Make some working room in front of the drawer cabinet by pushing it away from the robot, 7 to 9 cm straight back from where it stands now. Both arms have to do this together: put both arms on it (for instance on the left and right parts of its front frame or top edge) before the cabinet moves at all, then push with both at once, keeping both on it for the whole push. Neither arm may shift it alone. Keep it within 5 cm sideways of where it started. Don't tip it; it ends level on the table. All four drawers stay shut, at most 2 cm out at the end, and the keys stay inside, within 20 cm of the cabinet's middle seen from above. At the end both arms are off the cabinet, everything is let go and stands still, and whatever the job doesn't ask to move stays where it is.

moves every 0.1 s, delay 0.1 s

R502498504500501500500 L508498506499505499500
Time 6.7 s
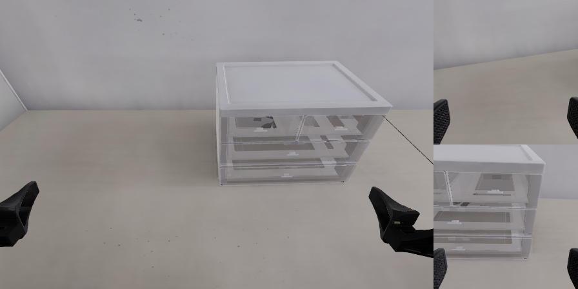C541 R572564296502523597600496499100 L420561298494518598599517503099

R503496508500502500500 L517496512497509499500
R505493514500503500500 L528492519496514498500
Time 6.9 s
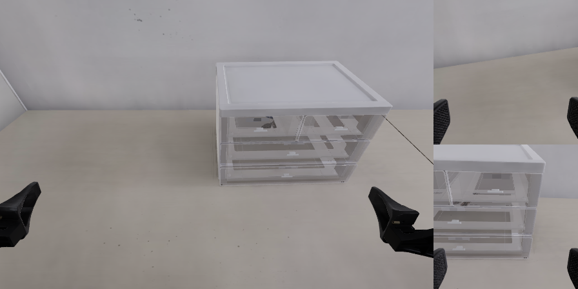C541 R572565296502524597600497499100 L421562299497521598599517500099

R507490518501504500500 L534485523498516497500
R507489516501504500500 L530483522500514497500
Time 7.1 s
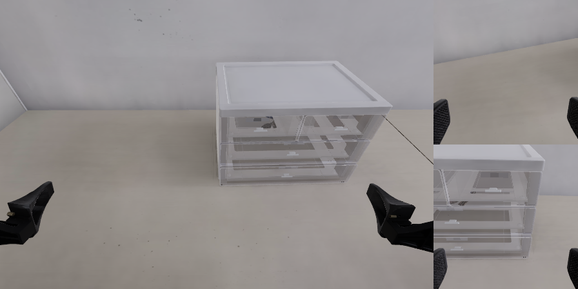C541 R573565298503526597600497497100 L426563301505525597598516491099

R507487517502504500500 L532483523500513496500
R507486518503503500500 L534485524500513496500
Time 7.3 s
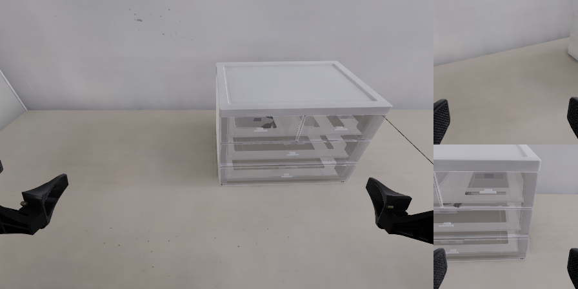C541 R574565300505527596600497495100 L431561305513527595597515482099

R507485518503503500500 L534485524500512496500
R508484519504503500500 L535485524501511496500
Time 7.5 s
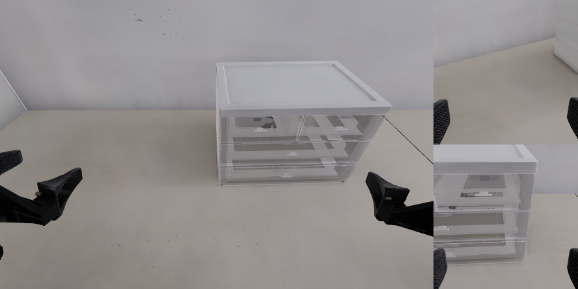C541 R575564303507527596600497494100 L437560308521529593596513474099

R508485520504503500500 L536486525500511496500
R508486520504503500500 L537488525500511496500
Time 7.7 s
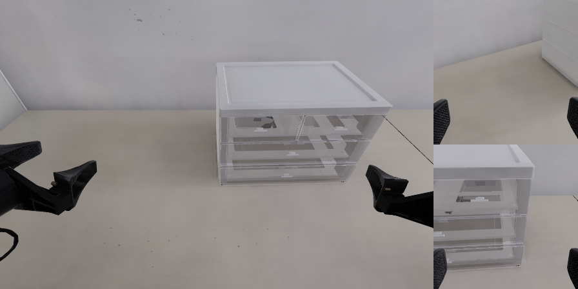C541 R576563305508527596600498492100 L442559311528530591594512468099

R508486521504503499500 L538488526501510496500
R509486521504503499500 L540489525502510496500
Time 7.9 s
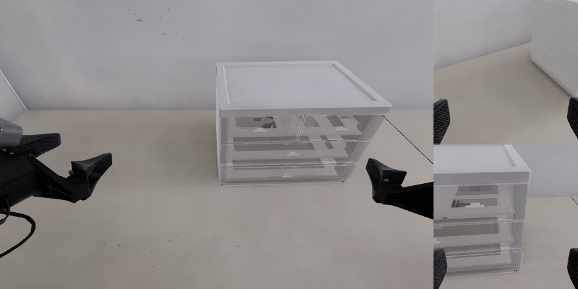C541 R577562308510527596600498490100 L448558315533531589592510462099

R509487522504503499500 L542490526502510496500
R507488516504502499500 L529491519502506496500
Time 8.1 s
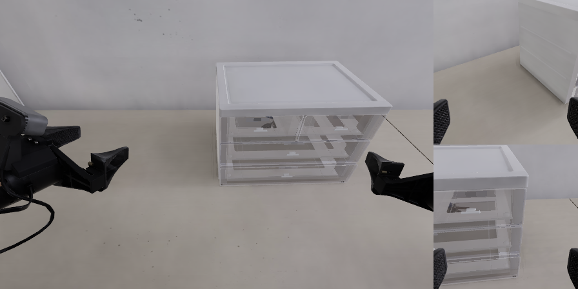C541 R578562311511527596599499489100 L454558319539531587590509457099

R507488516504502499500 L529491518503505496500
R508489518504502499500 L533493519502506496500
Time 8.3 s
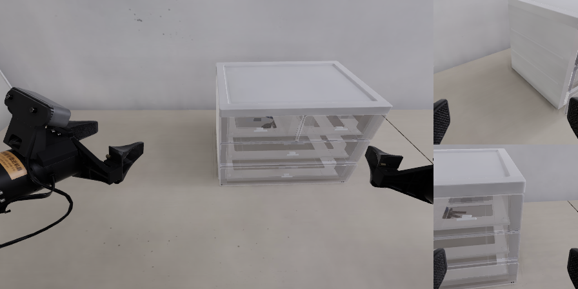C541 R579561313512526596599499488100 L459558322542532585588508453099

R509489521504503499500 L539492523503507495500
R507489517504502499500 L529492519503505496500
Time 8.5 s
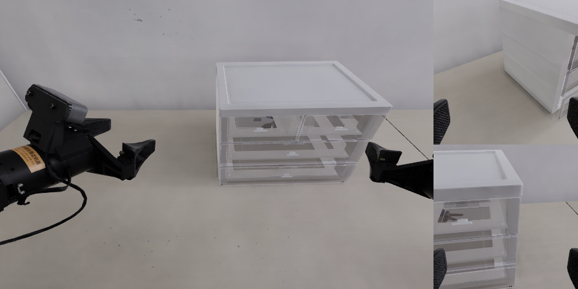C541 R580561316513525596599499487100 L464558324546531583586507450099

R507490517504502499500 L531493518503505495500
R508491519504502499500 L535494519503505495500
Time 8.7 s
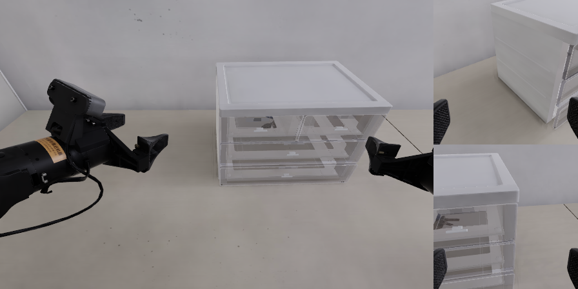C541 R581560318514525596599499485100 L469558327548530582585506448099

R509490521504502499500 L541494522503506495500
R508490517504502499500 L532493518503505496500
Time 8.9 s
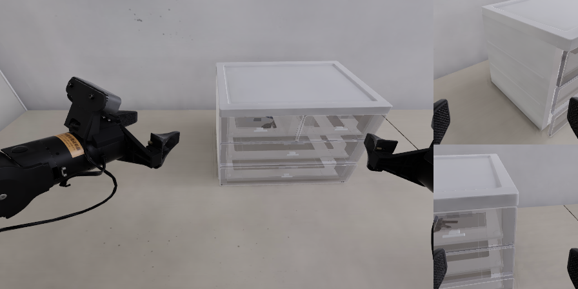C541 R582560320515524596599499485100 L475559330552529580583505445099

R508490517505502499500 L531494518503504495500
R508492519505502498500 L534495518504504494500
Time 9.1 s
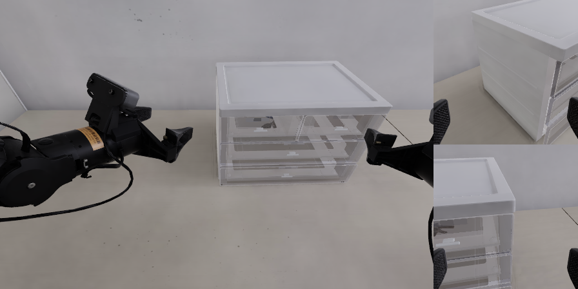C541 R583560323516523596599499484100 L480558333554528579582504443099

R509491519505502499500 L537496518504504494500
R509491518505502499500 L533495516504504494500
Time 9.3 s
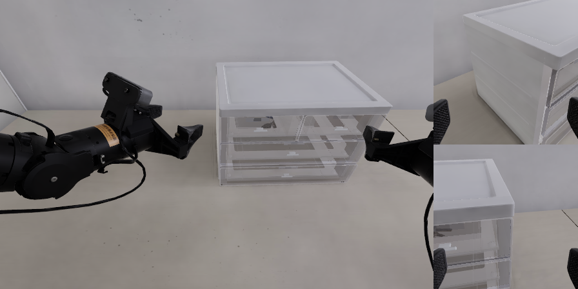C541 R584560325517522596599499483100 L485559336556527578580504441099

R507492513504501499500 L521494511503502495500
R505492511504501499500 L517494510502501495500
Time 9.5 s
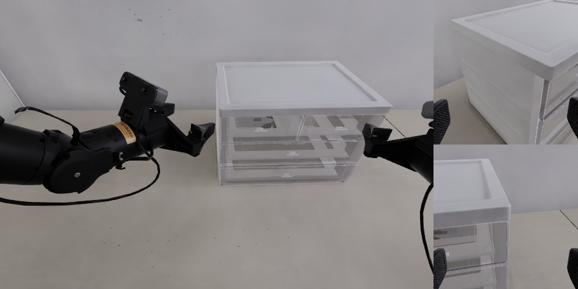C541 R586560328518522596598499482100 L490559338559525577579503439099

R504493510503500499500 L517495509502501496500
R504493511503500498500 L517495509502501496500
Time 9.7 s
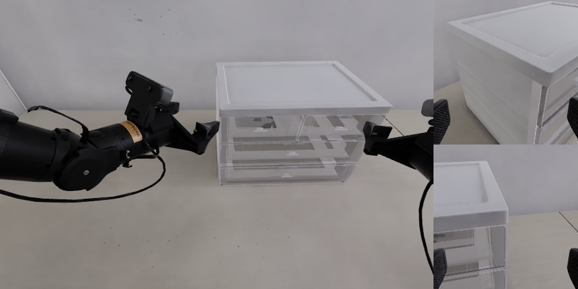C541 R586560329518522596598500481100 L492559339560524577579503438099

R504493510503500499500 L515496508502501496500
R503493509503500499500 L512495508502501496500
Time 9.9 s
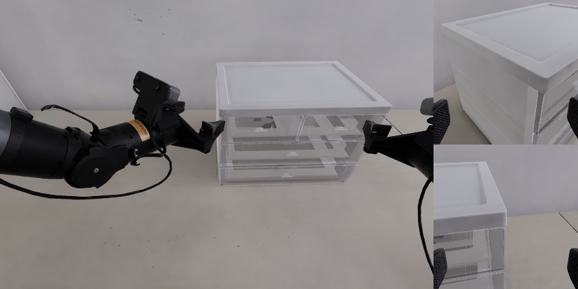C541 R587560330519521596598499481100 L495560340560523576578503437099

R503493508503500499500 L511495507502501496500
R503493508503500498500 L511494506502501496500
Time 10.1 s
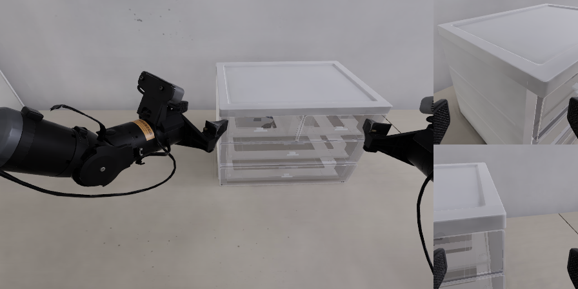C541 R587560330519521596598500481100 L496560341561522576578502437099

R503493508503500498500 L512495506502501496500
R503493508503500498500 L512495505502501497500
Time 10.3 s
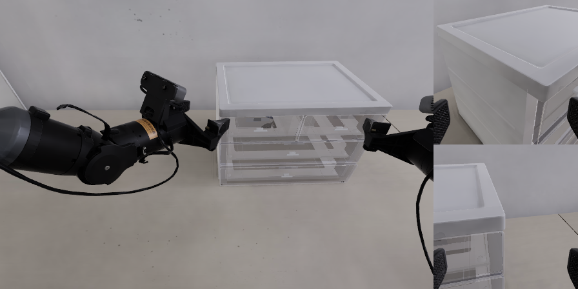C541 R587560331519521596598500481100 L497560342561522576578501437099

R502494507503500499500 L509494503502501497500
R502494505503500499500 L506494502502500497500
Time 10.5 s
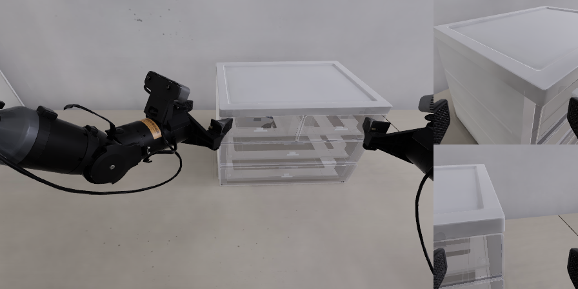C541 R587560332519520596598500481100 L498560342562521576577501437099

R502494504 L504494502502500497500
R502494504 L504495502
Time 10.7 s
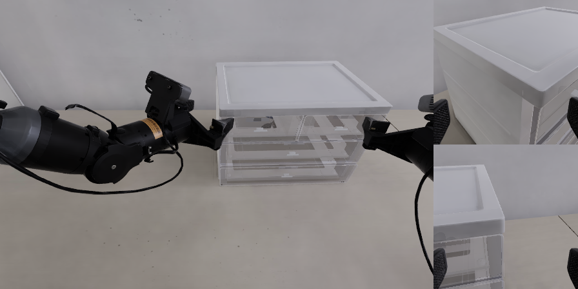C541 R588560332519520596598500480100 L499560342562521576577501436099

R501495504 L503495502
R500495504 L503495502
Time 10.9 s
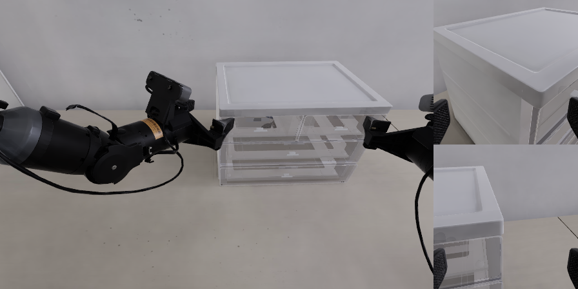C541 R588559332519519596598499480100 L499560342562521576577501436099

R500496502 L503495502
R500498501 L502497502
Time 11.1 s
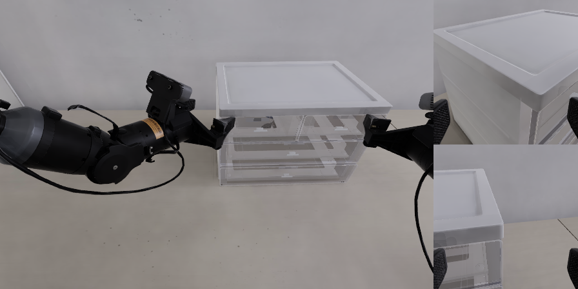C541 R588559333519518596598499480100 L500559342562519576577501436099

hold
hold
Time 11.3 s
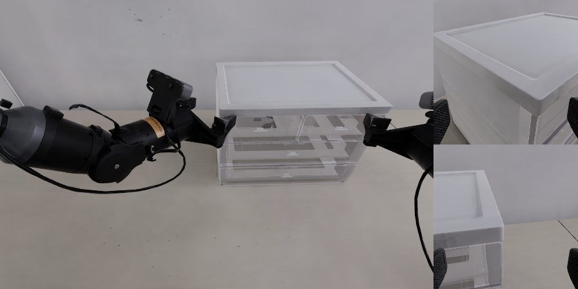C541 R588558333519518597598499481100 L500559343562519576577501436099

hold
hold
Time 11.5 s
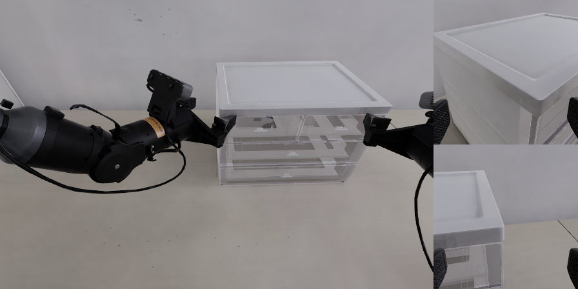C541 R588558333519518597598499481100 L500559343562518576577501436099

R500500503 L501500501
R500500506 L503500503
R500500508 L504499504
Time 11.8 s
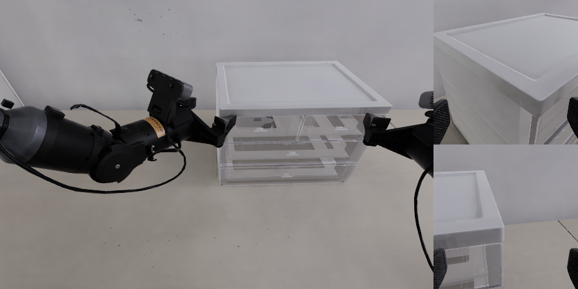C541 R588558333519518597598499481100 L500559343562518576577501436099

R499499508 L504499505
R499500506 L502501504
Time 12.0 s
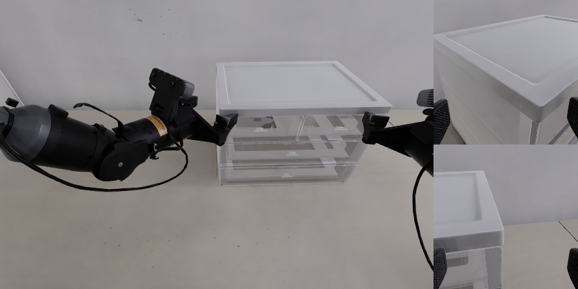C541 R588558335519518597598499481100 L501558344562517576577500436099

R499500505 L500503503
R499500504 L499504503
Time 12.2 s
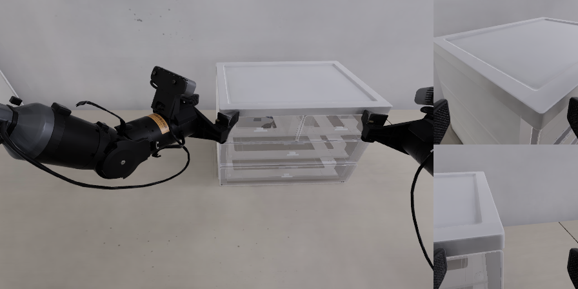C541 R588558336519518597598499481100 L501558345563517576577500436099

R500500500 L500500500500500500500
L500500500
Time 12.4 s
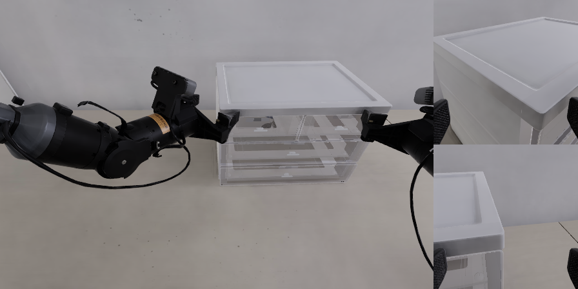C541 R588558336520518596598499480100 L502558345563517576577500437099

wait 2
L499500501499500501500
L499500502499500503500
L499501503
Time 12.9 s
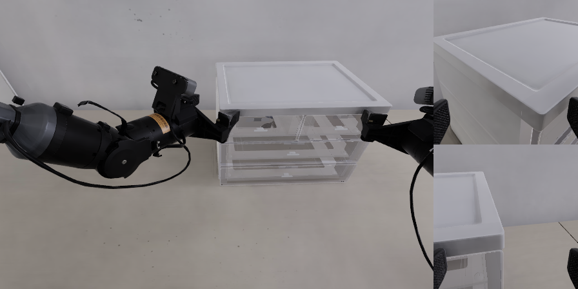C541 R588558336520518596598499480100 L502558345563517576577500437099

L499501503
L500500500500500500500
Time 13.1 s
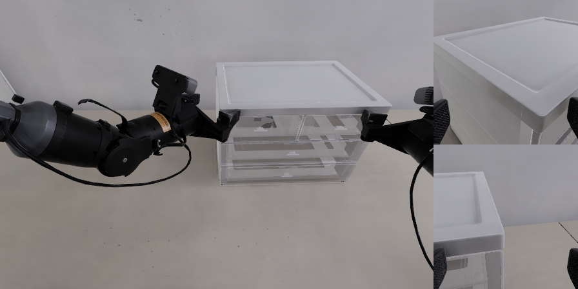C541 R588558336520518596598499480100 L502558345563517576577500437099

L500500500
hold
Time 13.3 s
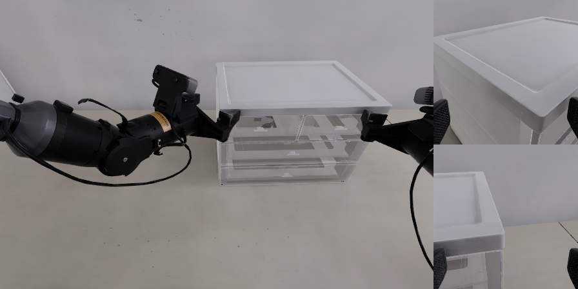C541 R588558336520518596598499480100 L502558345563518576577500437099

hold
R500500501 L499501501500500501500
L499501501499500502500
R500500503 L500501502
R500500505 L500502504
R500500510 L499502509500499502500
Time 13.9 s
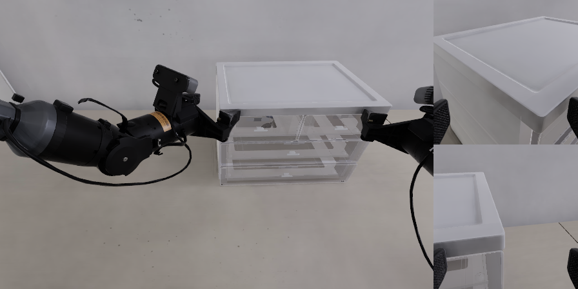C541 R588558336519517597598499480100 L502558345563518576577500436099

R500500515500499500500 L498502513500498501500
R499501522 L497502520500497501500
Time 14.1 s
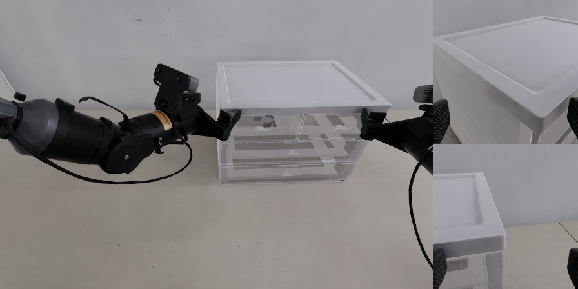C541 R589558337520517597598499480100 L503557346563518576577500436099

R499501525499498500500 L495503524499496501500
R498500527 L494503526499495502500
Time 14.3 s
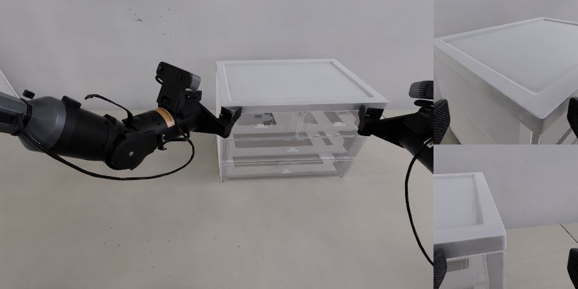C541 R589558341519518597598499481100 L503557349562517577578500437099

R498500527 L494503526499495502500
R498501519 L494505519498497502500
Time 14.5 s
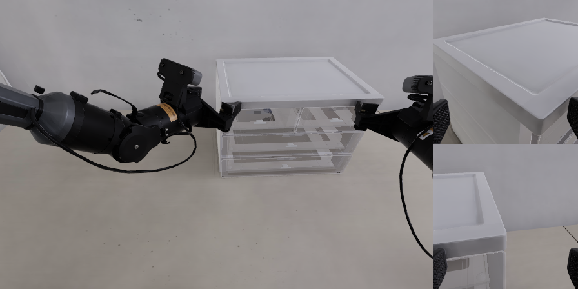C541 R589558345518518597598499481100 L503557353560517578579501439099

R498502517500498500500 L494505517498497501500
R499502516 L494505516498497501500
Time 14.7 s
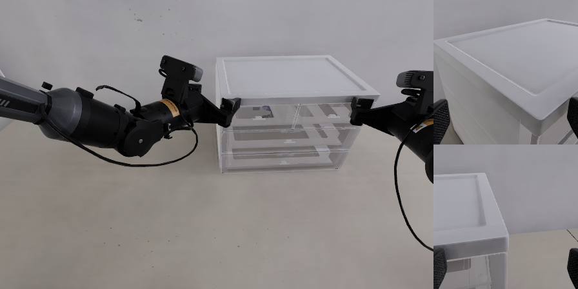C541 R588558348518518597598499482100 L503557356559517579580501440099

R500502516 L494505516498497501500
R499502514 L494506514498497502500
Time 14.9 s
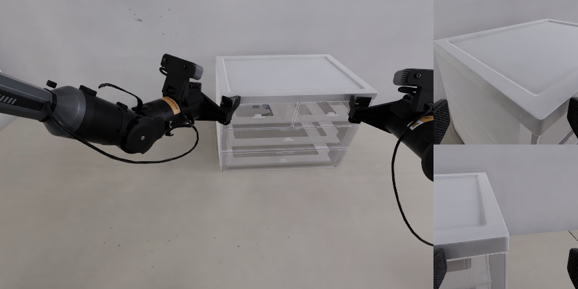C541 R588558350517518597598499483100 L503557358559517579580501440099

R499502512 L494506512498497502500
R498502511 L494507512498497502500
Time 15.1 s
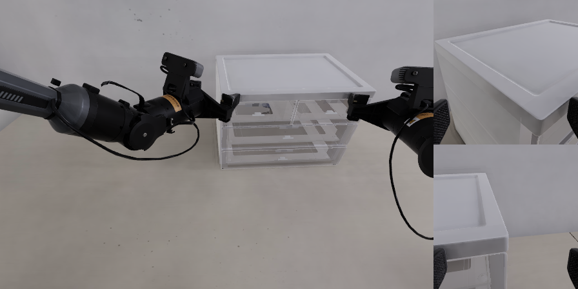C541 R589557352517517597598499483100 L503556359558517580581501441099

R498502511 L494507512498497502500
R498503511 L494507512498497502500
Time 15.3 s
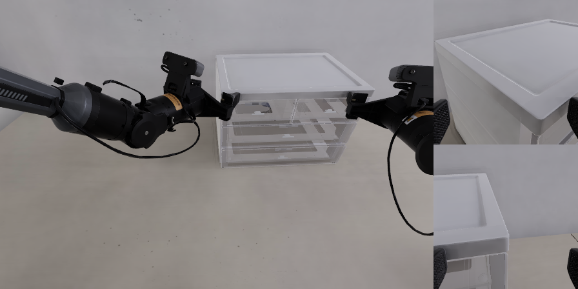C541 R588557353517517597599499483100 L503556361558516580581501441099

R499503510 L494506511498497502500
R499503507 L494507508498498502500
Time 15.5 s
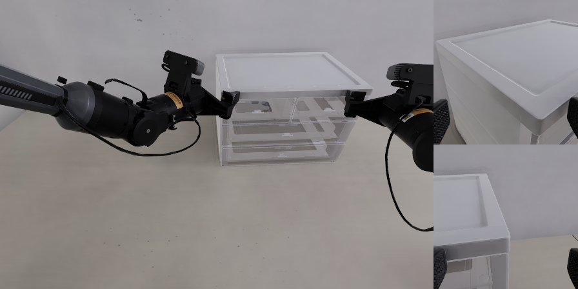C541 R588557355517517597599499483100 L503556362557516580581501442099

R499504505 L494507506497498502500
R499504503 L494507505497498501500
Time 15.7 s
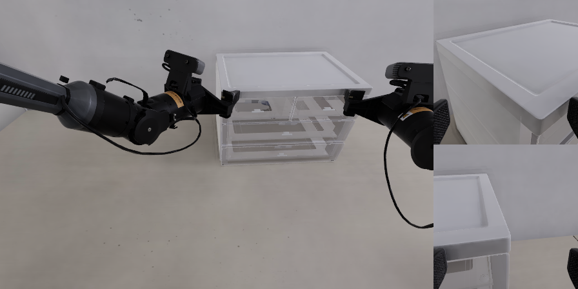C541 R588557356517517597599499483100 L503556363557516581582501442099

R499504503 L494507504498498502500
R499504502 L494507504498498502500
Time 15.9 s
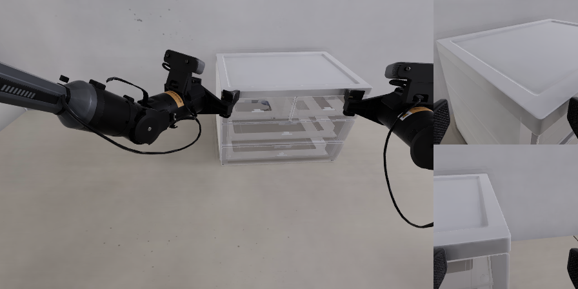C541 R588557356517517597599500483100 L503556363557517581582501442099

R499504502 L494507504498498502500
R499503502 L494506503
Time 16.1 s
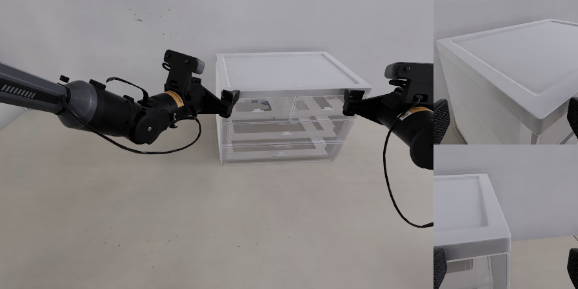C541 R588557356516517597599500483100 L503556363557517581582501442099

R500502501 L495506503
L496506502
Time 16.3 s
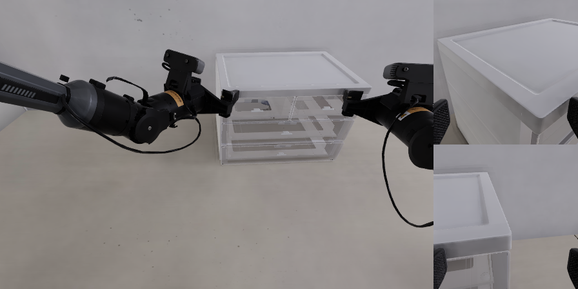C541 R588558356516518597599500484100 L502557363556517581582501443099

L497505501
L497504501
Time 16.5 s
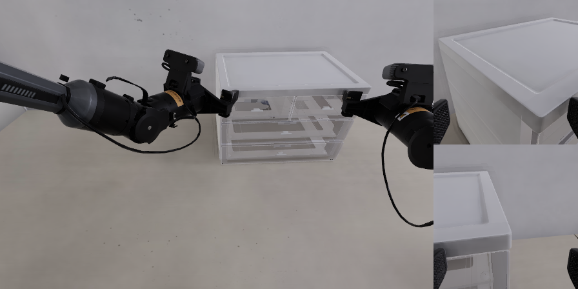C541 R588558356516518597599499484100 L502557363556517581582501443099

L498504501
L498504500
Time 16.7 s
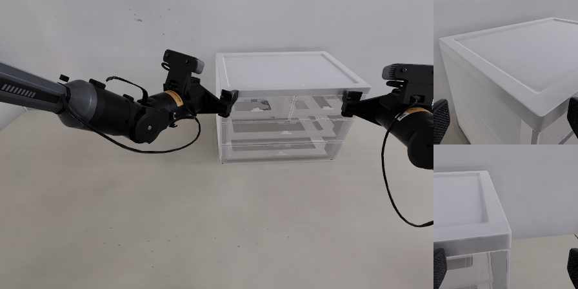C541 R588558356516518597599499484100 L502557364556517581582501443099

R500495493 L496499494
R500490486 L495495487499501500500
R499490479 L494494481
